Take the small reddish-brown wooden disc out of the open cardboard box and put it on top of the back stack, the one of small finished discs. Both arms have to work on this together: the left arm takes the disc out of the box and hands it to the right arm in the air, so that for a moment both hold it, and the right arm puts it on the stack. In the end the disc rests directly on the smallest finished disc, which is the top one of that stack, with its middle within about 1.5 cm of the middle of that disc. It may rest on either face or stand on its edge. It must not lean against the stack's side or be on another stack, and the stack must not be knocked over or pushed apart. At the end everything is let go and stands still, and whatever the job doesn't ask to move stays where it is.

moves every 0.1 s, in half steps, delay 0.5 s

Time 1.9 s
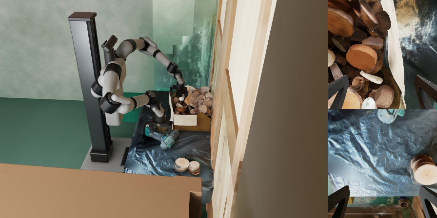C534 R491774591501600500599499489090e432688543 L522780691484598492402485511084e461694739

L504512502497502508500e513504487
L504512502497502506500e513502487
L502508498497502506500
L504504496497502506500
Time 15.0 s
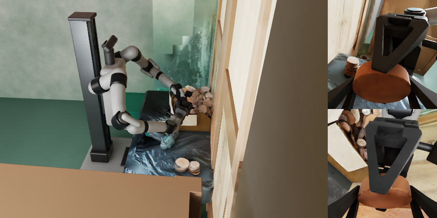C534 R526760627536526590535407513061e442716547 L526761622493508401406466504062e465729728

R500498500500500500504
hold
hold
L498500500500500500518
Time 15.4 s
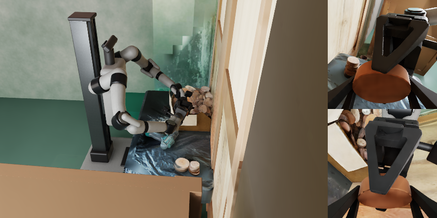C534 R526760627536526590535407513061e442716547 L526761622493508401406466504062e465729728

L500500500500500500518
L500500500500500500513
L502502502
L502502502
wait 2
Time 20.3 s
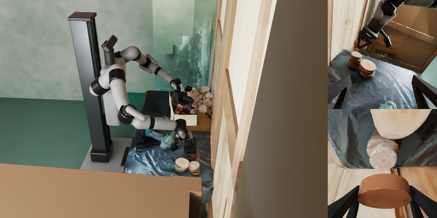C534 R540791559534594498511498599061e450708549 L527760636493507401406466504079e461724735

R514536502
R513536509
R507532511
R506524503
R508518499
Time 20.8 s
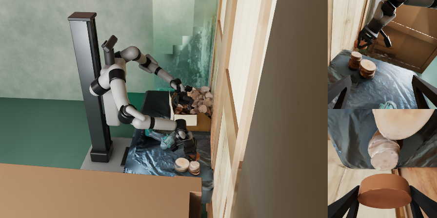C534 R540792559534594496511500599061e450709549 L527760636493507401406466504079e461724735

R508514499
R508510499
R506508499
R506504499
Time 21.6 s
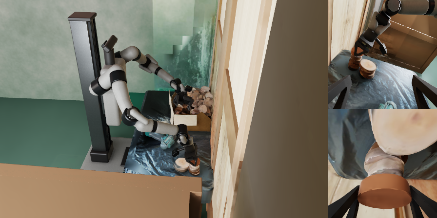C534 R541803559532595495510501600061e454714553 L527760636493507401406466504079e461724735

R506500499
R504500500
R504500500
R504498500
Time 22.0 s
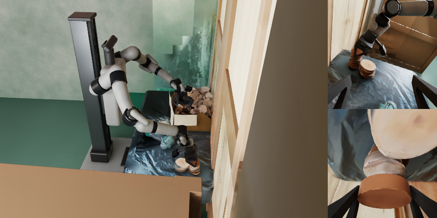C534 R541804559533594495510502600061e454715554 L527760636493507401406466504079e461724735

R504498500
hold
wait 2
R502500500500500500519
R500500500500500500519
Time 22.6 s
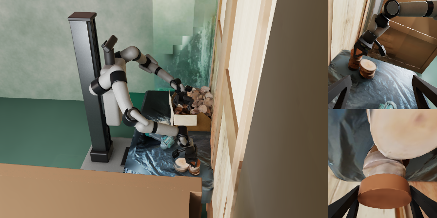C534 R542805559533594496510501599061e454716554 L527760636493507401406466504079e461724735

R500500500500500500512
hold
hold
hold
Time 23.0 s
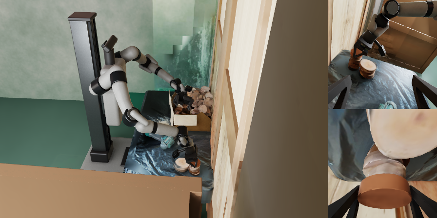C534 R542805559533594496511501599064e454716554 L527760636493507401406466504079e461724735

R500478500
R496458500
R484432500
R475410491
R469422489
R469442491
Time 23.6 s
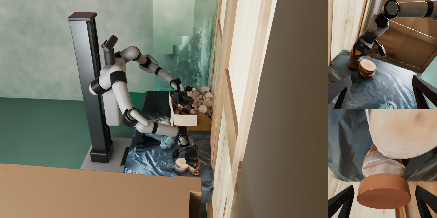C534 R542805560533594496511500599079e454715553 L527760636493507401406466504079e461724735

R473476495
R481498496
R486508500
R486508501
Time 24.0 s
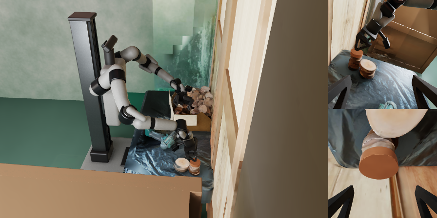C534 R541790561535593498511498599079e450709549 L527760636493507401406466504079e461724735

R486508501
R486510501
R492504501
R496502498
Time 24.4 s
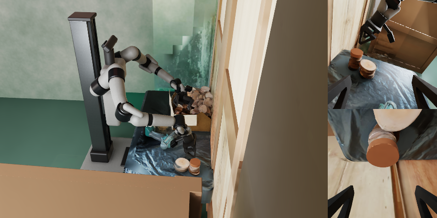C534 R539784560536593497511499599079e447703547 L527760636493507401406466504079e461724735

hold
hold
hold
hold
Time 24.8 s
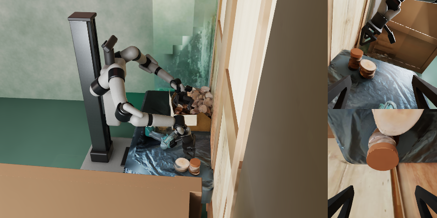C534 R538785560534594497511500599079e447703547 L527760636493507401406466504079e461724735

hold
hold
hold
hold
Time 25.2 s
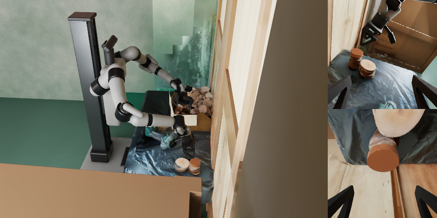C534 R537785560534594497511500599079e447703547 L527760636493507401406466504079e461724735

hold
hold
hold
hold
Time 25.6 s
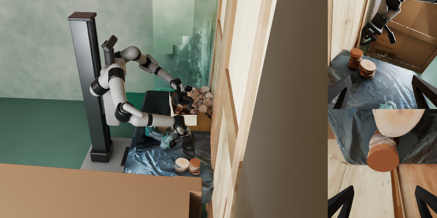C534 R537785560534594497511500599079e447703547 L527760636493507401406466504079e461724735

hold
hold
hold
hold
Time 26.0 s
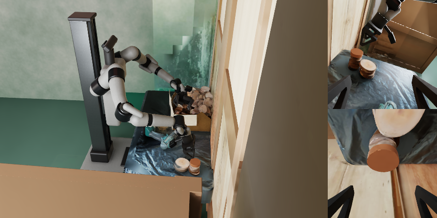C534 R537785560534594497511500599079e447703547 L527760636493507401406466504079e461724735

done
